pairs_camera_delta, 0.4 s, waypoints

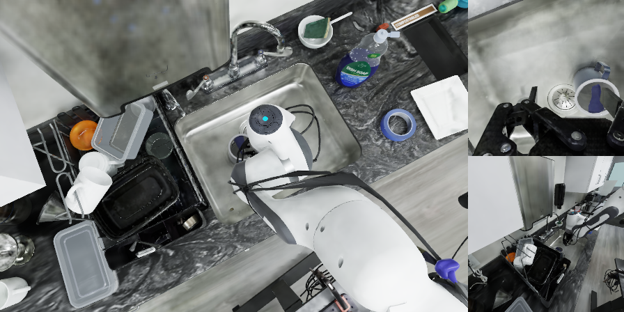R 107 -9 948, 13 19 97, -98 20 9, 88. Camera 975, 0 -23 -97

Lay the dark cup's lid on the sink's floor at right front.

position x=-75 y=+14 z=+53 rotation rx=-1.6 ry=-6.5 rz=+5.1 grip=+1
